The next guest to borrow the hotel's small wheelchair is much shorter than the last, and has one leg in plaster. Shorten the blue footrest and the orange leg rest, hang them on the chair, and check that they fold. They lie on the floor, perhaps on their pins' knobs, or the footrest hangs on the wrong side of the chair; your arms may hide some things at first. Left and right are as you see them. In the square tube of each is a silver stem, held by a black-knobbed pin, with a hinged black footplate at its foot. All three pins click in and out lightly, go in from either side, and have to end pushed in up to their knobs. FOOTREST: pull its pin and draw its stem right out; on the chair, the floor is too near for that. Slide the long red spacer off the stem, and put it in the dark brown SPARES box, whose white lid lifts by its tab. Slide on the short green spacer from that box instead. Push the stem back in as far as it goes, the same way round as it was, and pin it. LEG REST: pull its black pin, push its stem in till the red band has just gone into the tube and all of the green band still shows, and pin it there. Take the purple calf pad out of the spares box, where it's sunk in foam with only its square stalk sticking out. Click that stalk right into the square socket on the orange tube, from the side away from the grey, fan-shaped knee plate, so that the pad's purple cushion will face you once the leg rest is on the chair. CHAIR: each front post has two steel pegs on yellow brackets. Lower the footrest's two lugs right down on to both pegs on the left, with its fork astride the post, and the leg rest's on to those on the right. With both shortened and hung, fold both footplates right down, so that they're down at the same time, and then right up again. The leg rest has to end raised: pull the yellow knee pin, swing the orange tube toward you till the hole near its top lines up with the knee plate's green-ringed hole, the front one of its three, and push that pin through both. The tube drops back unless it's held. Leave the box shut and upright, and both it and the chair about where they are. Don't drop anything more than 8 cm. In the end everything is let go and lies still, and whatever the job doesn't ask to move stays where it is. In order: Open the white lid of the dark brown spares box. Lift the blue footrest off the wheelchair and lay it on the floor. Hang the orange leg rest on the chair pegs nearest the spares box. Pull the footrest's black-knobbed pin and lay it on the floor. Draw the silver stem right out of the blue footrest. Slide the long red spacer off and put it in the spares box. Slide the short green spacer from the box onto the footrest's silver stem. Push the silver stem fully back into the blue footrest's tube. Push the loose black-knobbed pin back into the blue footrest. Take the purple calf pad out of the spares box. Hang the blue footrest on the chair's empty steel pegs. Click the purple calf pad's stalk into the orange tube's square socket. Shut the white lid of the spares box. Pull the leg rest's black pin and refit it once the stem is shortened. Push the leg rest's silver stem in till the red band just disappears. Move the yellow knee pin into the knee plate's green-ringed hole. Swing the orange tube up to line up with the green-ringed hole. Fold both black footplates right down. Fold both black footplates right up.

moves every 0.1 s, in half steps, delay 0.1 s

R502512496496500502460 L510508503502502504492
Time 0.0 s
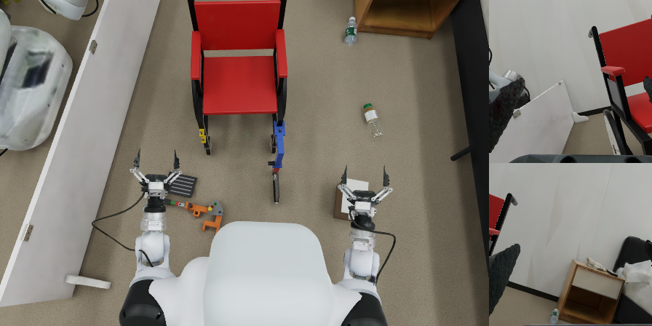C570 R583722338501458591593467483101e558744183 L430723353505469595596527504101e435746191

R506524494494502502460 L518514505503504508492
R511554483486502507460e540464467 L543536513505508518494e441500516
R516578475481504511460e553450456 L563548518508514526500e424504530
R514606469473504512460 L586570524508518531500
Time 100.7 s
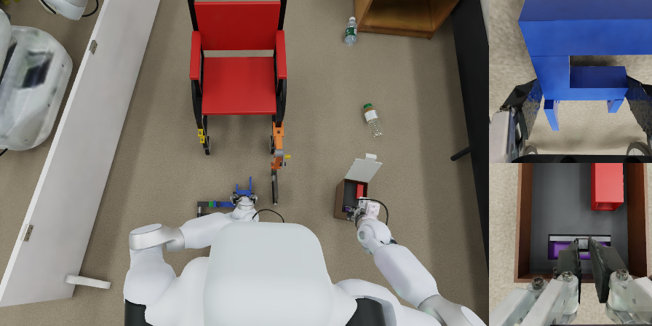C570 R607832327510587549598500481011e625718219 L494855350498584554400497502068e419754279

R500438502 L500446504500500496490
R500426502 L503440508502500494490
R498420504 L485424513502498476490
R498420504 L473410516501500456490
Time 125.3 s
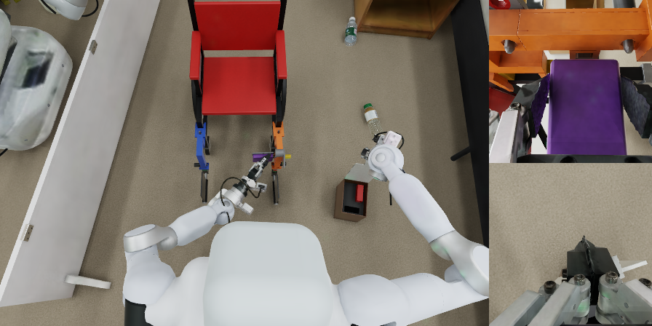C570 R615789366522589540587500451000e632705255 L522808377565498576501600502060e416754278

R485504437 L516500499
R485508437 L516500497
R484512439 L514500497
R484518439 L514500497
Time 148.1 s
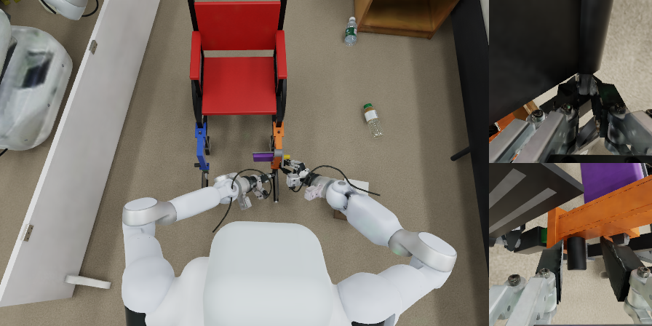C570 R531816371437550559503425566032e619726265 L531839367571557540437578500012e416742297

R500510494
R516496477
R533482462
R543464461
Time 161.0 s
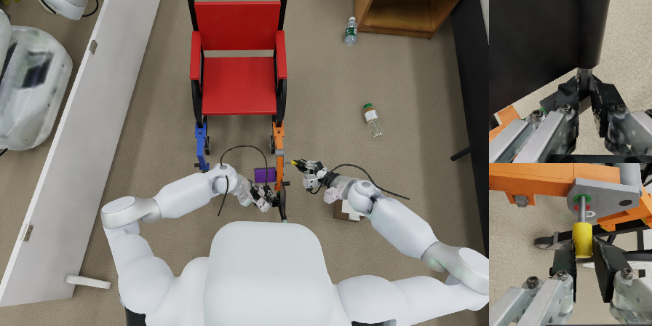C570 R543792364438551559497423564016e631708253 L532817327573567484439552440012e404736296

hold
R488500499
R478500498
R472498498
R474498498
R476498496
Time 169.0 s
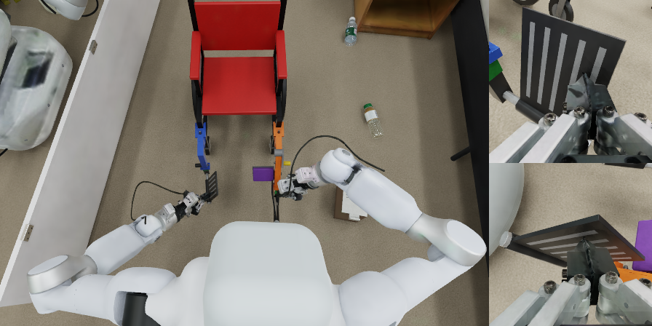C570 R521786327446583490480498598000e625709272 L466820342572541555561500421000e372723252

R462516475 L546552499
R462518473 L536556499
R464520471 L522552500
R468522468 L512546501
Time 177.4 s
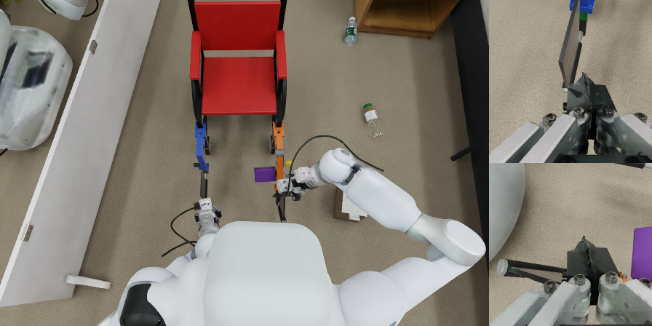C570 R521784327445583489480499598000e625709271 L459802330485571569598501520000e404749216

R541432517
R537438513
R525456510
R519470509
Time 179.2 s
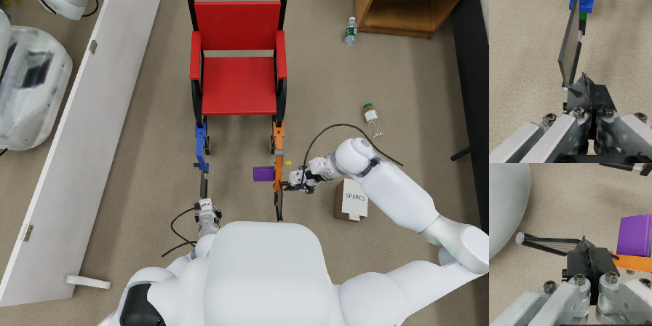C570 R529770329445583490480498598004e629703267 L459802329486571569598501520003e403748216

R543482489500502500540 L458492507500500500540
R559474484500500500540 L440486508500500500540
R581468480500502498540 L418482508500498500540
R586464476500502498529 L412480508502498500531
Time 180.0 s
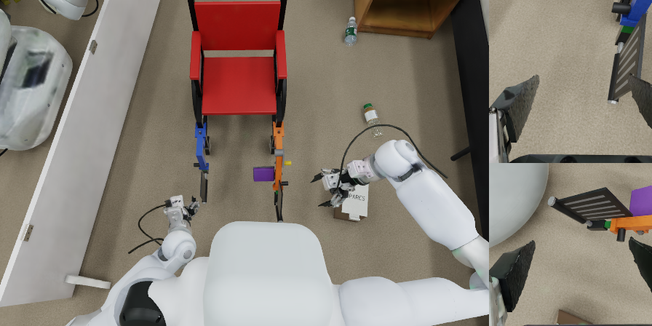C570 R553759322445583490481499598080e636690251 L434798331486572568598501520079e386733213

R514496497 L488496501
R506498500 L494498502
hold
hold
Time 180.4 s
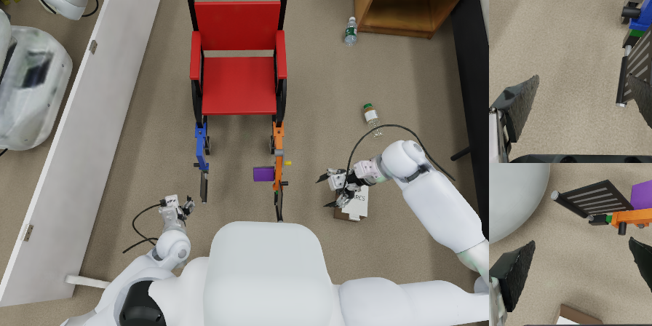C570 R556758322445583490481499598080e637688249 L432797331486572568598501520079e384730213

hold
hold
hold
hold
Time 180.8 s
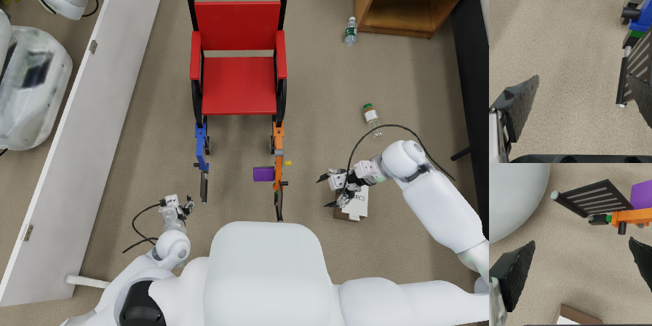C570 R556758322445583490481499598080e637688248 L432797331486572568598501520079e384730213

hold
hold
hold
hold
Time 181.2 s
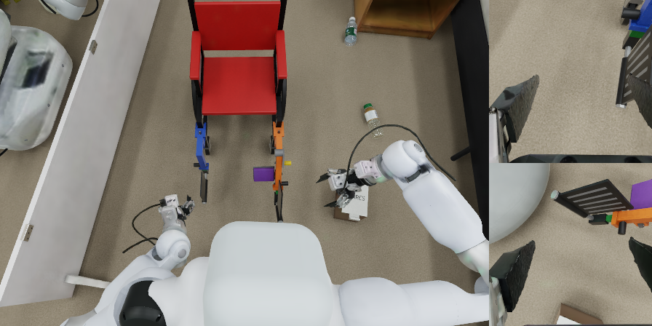C570 R556758322445583490481499598080e637688248 L432797331486572568598501520079e384730213

hold
hold
hold
hold
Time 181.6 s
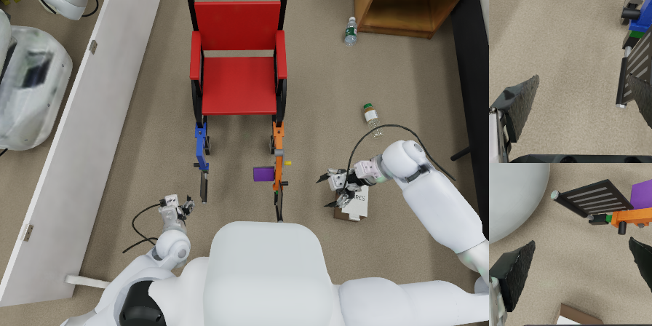C570 R556758322445583490481499598080e637688248 L432797331486572568598500520079e384730213

done
